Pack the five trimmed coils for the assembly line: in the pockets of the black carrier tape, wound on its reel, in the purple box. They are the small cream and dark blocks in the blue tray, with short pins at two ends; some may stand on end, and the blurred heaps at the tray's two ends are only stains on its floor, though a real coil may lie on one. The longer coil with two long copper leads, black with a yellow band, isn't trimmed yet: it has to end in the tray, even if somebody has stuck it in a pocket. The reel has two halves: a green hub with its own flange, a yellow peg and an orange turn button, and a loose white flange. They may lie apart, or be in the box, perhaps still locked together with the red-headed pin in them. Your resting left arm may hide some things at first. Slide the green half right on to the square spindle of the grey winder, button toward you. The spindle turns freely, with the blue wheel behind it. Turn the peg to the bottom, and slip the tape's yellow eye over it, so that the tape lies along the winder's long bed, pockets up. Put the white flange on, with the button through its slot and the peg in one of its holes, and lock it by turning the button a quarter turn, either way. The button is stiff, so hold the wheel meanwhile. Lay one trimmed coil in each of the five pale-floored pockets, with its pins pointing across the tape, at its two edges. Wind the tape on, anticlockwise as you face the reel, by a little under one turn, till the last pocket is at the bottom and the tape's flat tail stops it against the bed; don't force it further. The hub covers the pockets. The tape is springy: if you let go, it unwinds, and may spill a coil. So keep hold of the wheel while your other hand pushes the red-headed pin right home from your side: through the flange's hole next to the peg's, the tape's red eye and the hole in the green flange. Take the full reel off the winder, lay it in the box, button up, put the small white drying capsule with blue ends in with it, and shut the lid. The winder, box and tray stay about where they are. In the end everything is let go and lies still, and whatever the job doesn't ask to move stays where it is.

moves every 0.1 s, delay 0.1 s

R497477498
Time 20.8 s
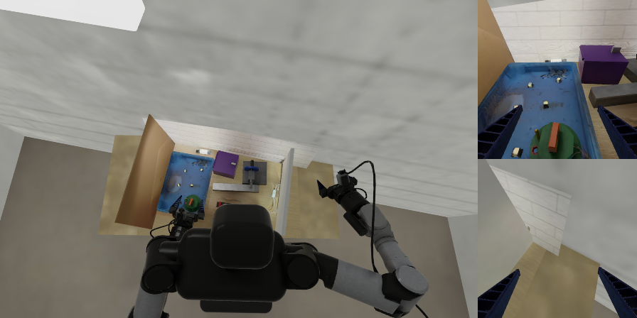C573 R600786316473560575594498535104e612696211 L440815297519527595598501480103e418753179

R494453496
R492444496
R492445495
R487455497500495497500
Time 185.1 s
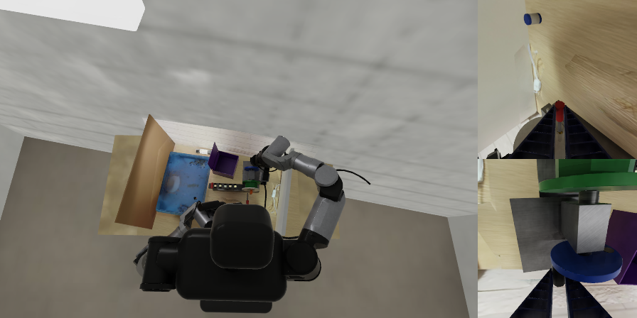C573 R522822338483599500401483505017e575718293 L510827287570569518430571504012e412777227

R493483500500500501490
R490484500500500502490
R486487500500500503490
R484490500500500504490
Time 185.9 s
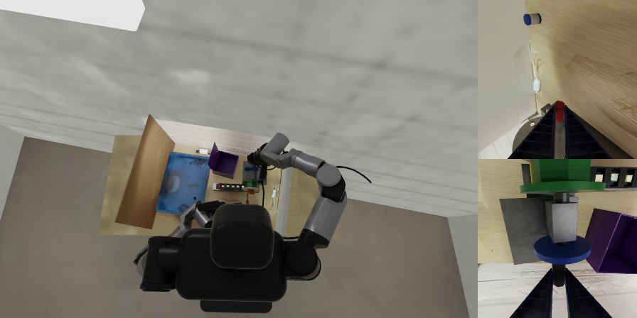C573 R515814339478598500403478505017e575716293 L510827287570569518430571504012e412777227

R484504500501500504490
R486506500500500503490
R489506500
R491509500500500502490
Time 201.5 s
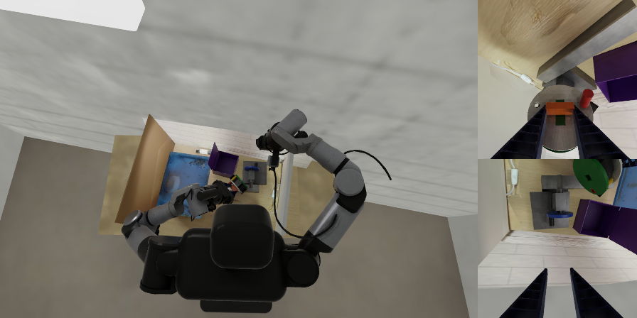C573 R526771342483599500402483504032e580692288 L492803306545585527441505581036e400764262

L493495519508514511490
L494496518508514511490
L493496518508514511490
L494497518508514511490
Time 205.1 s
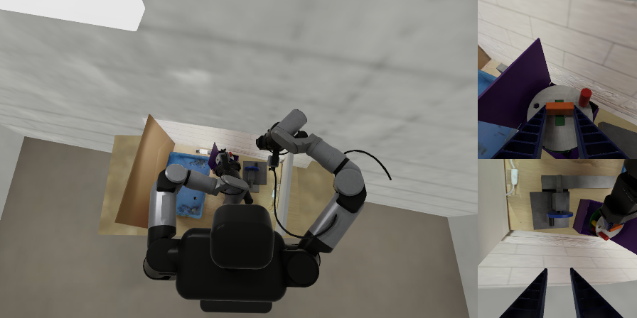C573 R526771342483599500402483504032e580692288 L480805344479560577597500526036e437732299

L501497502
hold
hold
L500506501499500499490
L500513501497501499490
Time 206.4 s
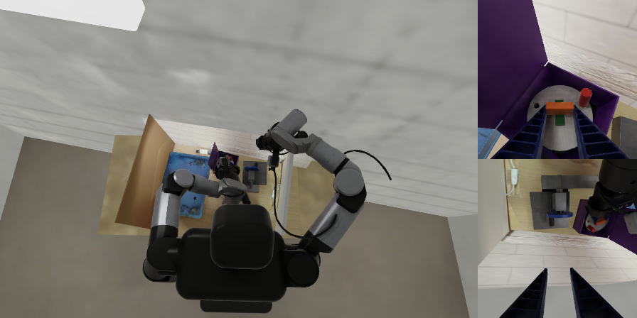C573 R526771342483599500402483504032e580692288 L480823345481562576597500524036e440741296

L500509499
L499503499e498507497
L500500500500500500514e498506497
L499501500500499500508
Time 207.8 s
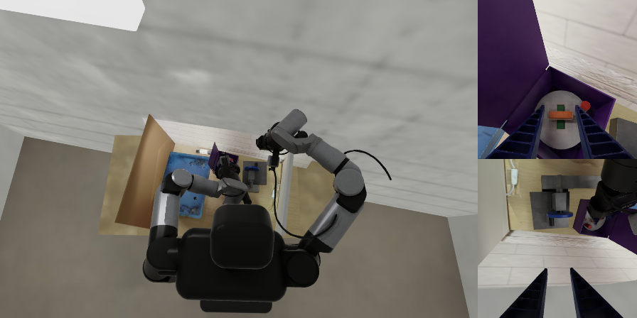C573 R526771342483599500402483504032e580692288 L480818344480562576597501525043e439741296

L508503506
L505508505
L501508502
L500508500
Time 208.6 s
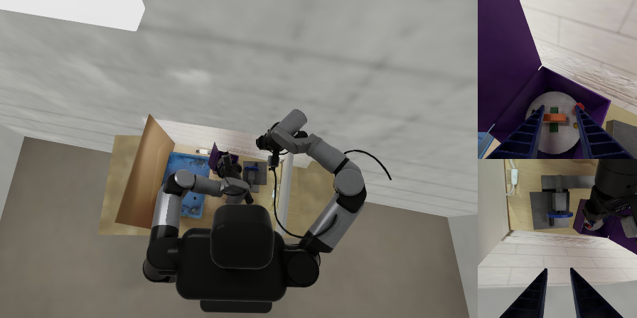C573 R526771342483599500402483504032e580692288 L483822346480562576597500525043e441742295

L499505498
L499486497
L499467497
L502471501
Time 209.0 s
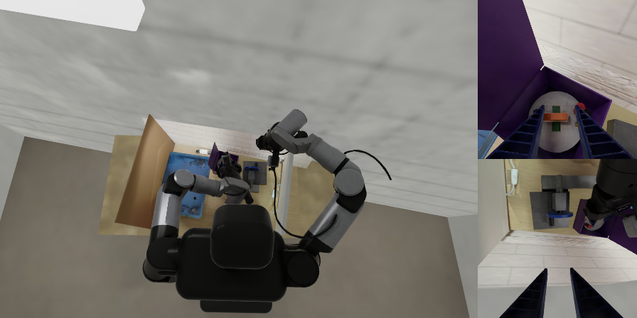C573 R526771342483599500402483504032e580692288 L482817346479562575597501526043e440740296

L503490501
hold
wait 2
L508498491495507501493
L516496482491513502493
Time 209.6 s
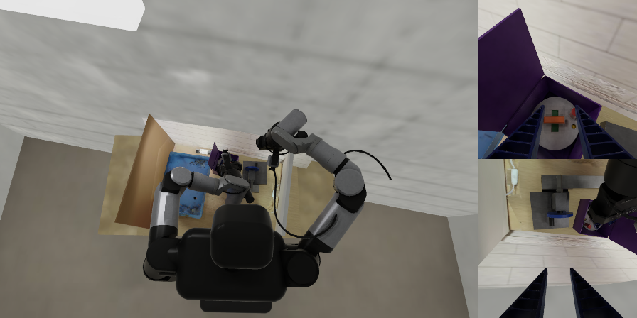C573 R526771342483599500402483504032e580692288 L483814344482564574598502521040e438736298

L520492479490516501500
L520493479490516501500
L518493481491516500500
L518493481491516500500
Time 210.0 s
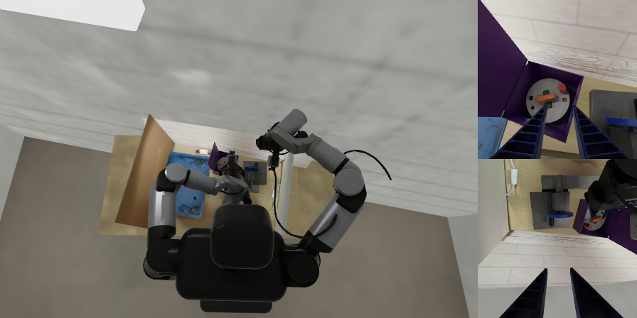C573 R526771342483599500402483504032e580692288 L491812335497575566600506497037e435731300

L516494482491516501500
L517494483492517500500
L514494484492517499500
L513495483492517499500
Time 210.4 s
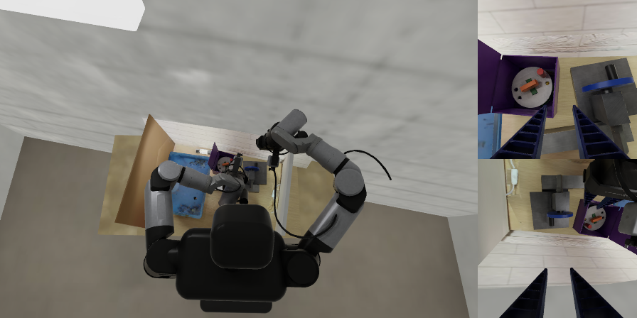C573 R526771342483599500402483504032e580692288 L497811328512583555596505472037e431725301

L514495484493517499500
L513496484494517499500
L512496485495517499500
L512497484495517498500
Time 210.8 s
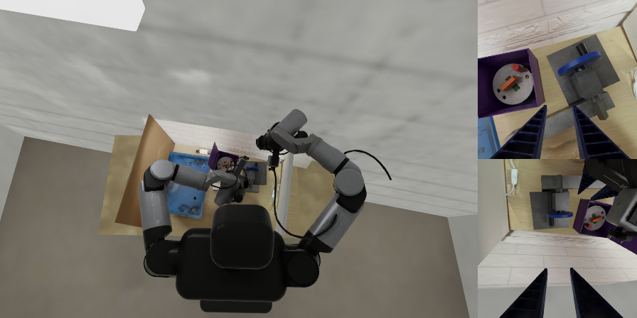C573 R526771342483599500402483504032e580692288 L502809321525587542586501448037e427721301

L512498484495517498500
L511499484495517498500
L511500484496517497500
L511501484497517496500
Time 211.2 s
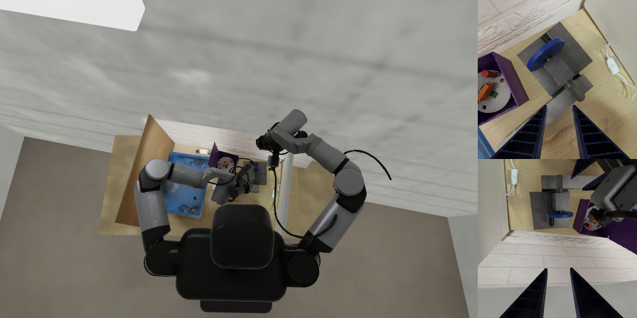C573 R526771342483599500402483504032e580692288 L507809313537589527569493428037e424718301

L511503482497517496500
L512504482497517495500
L512506481499517495500
L512507480500517494500
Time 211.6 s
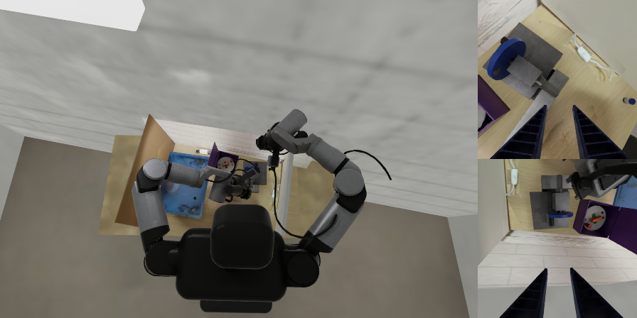C573 R526771342483599500402483504032e580692288 L513810305549586513547487413037e422718300

L515510475500517493500
L516511473500516493500
L516513471501515493500
L516514471503514493500
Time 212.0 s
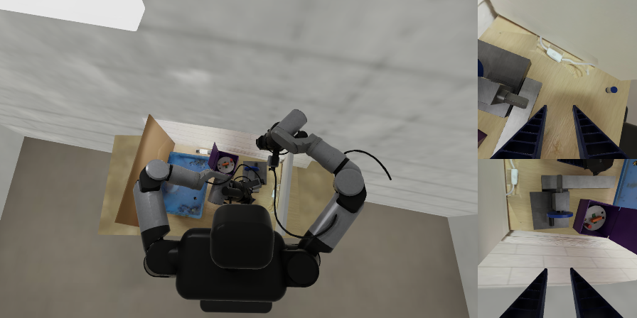C573 R526771342483599500402483504032e580692288 L519814294559581501523484404037e422723300

L511511478502510495500e499522496
L512511478502508495500e499525494
L516512476503509493500
L515512472502509494500
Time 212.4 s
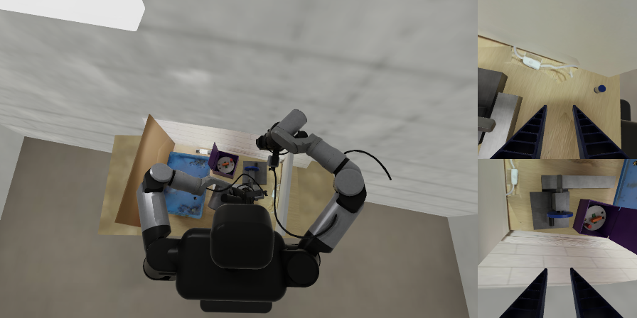C573 R526771342483599500402483504032e580692288 L525819284566575495506488401037e423732298

L513514474503509494500
L515514472504510494500
L513515472503508495500
L508509483502505496500e500520490
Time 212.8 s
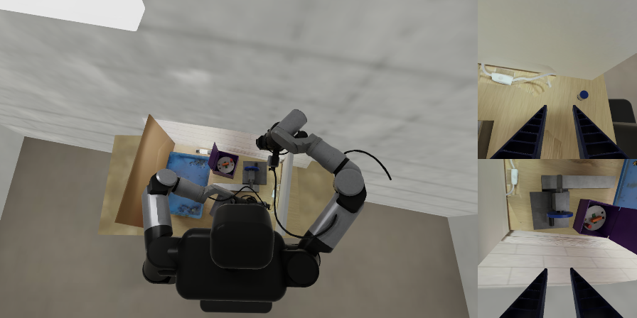C573 R526771342483599500402483504032e580692288 L531824273571569490492493401037e425742294

L506508487502504497500e499517491
L508506488502504497500
L508506486502504497500
L505506489502503498500
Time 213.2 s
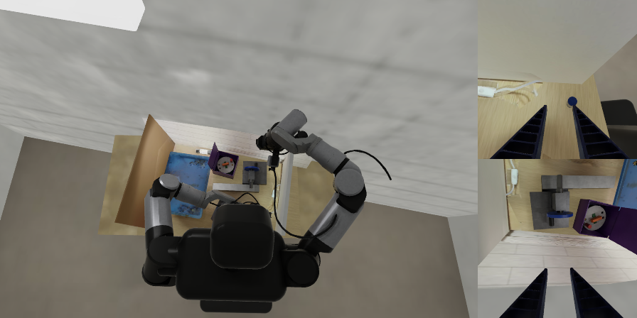C573 R526771342483599500402483504032e580692288 L533827268574567488486497401037e426748291

L504505490501503499500
L504504492501502499500
L503504495501502498500
L503503495
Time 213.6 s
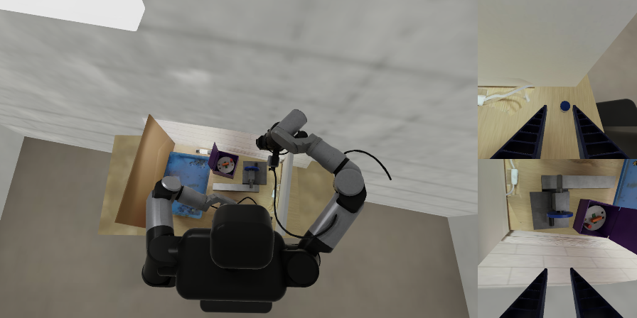C573 R526771342483599500402483504032e580692288 L535828265575565486483499402037e427751290

L502503495501502499500
L503503494
L502503496
L501502497
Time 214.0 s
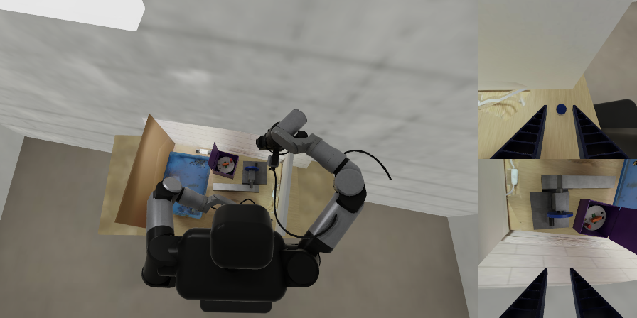C573 R526771342483599500402483504032e580692288 L536829263575564485481500402037e427752289

Le498504497
hold
hold
hold
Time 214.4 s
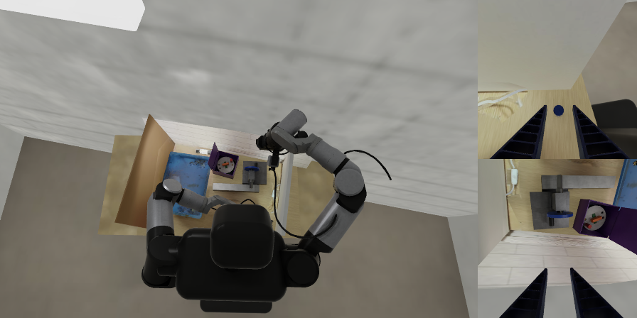C573 R526771342483599500402483504032e580692288 L536829262575564485480500402037e427753288

hold
L500509502
L500518502
L499521499
L499519499
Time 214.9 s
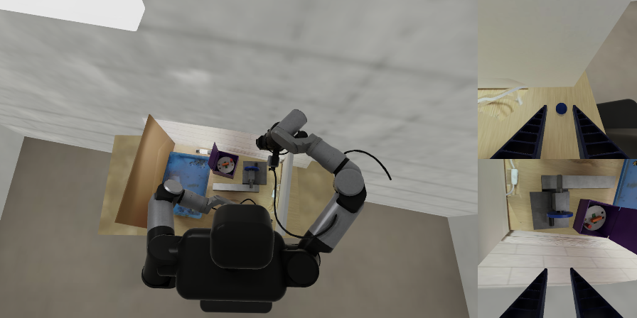C573 R526771342483599500402483504032e580692288 L536835263575565486481500402037e428755287

L500510499500501500463
L500503499500501500463
L501500499500501499478
L501500499500501499486
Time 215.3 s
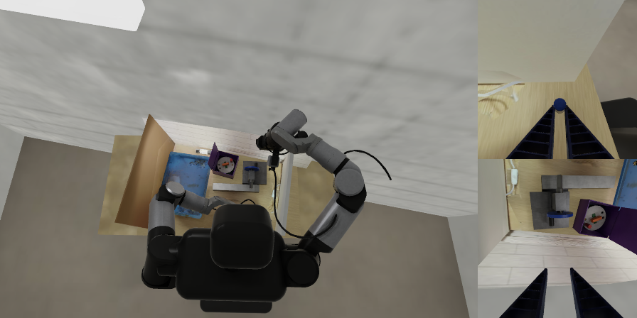C573 R526771342483599500402483504032e580692288 L536837263575564485480500402015e429756286

L500500499500500500486
L501500499500500500486
L501480499
L501460499
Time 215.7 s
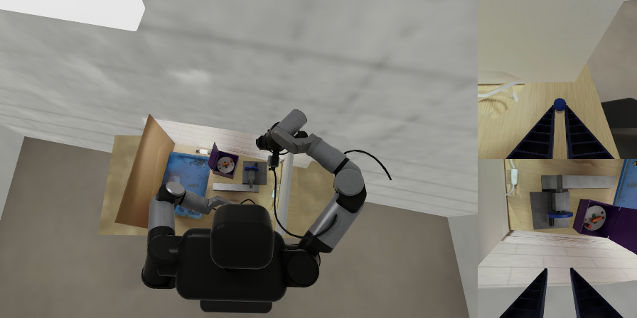C573 R526771342483599500402483504032e580692288 L535836263575565485481500402015e428755287

L503467499
L502488498
hold
hold
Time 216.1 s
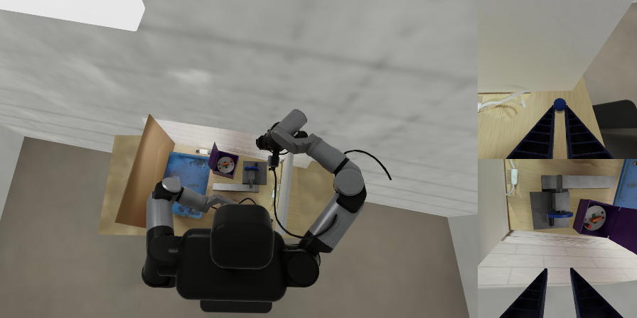C573 R526771342483599500402483504032e580692288 L536828263575564485480500402015e425752288

hold
L491498511501493502490
L482495524502485503490
L487495517500488501490
L488494515500488500490
L483493524501485501490
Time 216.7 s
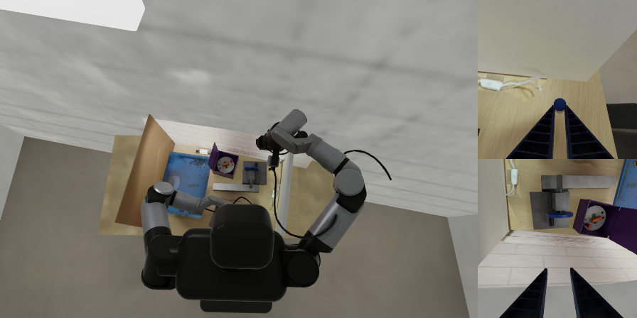C573 R526771342483599500402483504032e580692288 L530826272575567500499502400015e418755284

L487495517500489501490
L488494517500488500490
L483493524500484501490
L486495518499488501490
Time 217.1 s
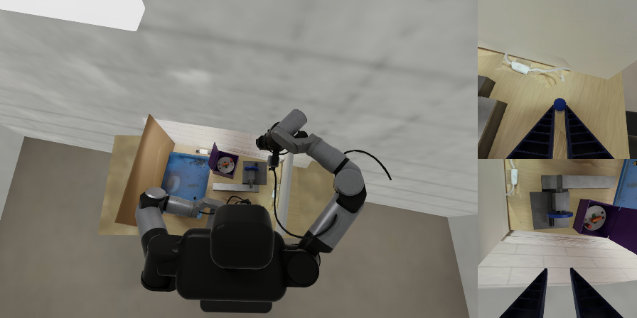C573 R526771342483599500402483504032e580692288 L523825282571568516519503402015e412758279

L488493518500489500490
L482492525500484500490
L486494518500488500490
L487493517499488499490
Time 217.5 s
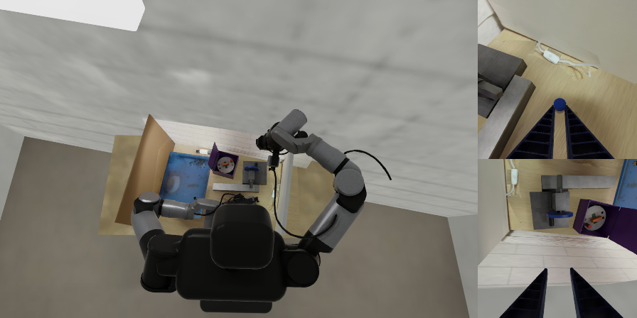C573 R526771342483599500402483504032e580692288 L517822290567569528536503407015e407759274

L483492524499484499490
L487494519500489500490
L488494518499489500490
L482493525499483499490
